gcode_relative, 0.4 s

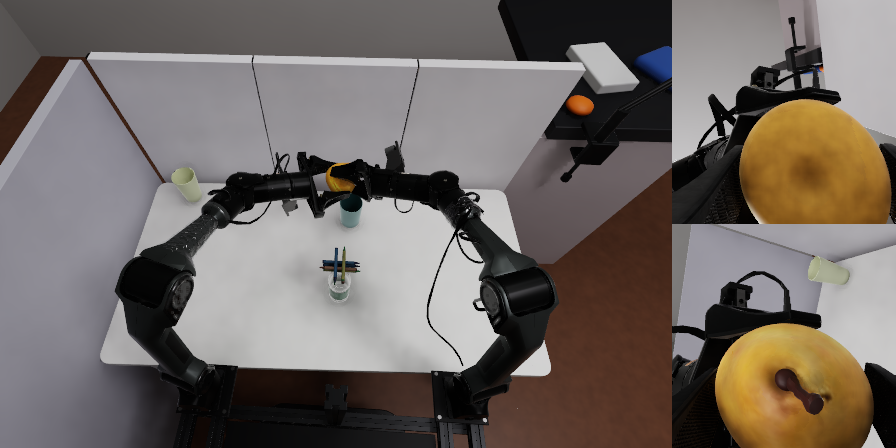R 398 -5 353, 30 92 -26, 21 -33 -92, 74. L 394 1 350, 33 -92 -23, 94 31 11, 69. Camera -115 -3 1005, 52 1 -86, 3 -100 1

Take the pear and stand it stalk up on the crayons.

T1 G91 G1 X0.2 Y0.4 Z0.5 A0.0 B0.0 C0.0 S67.2
T2 G91 G1 X0.0 Y0.0 Z0.0 A0.0 B0.0 C0.0 S63.8
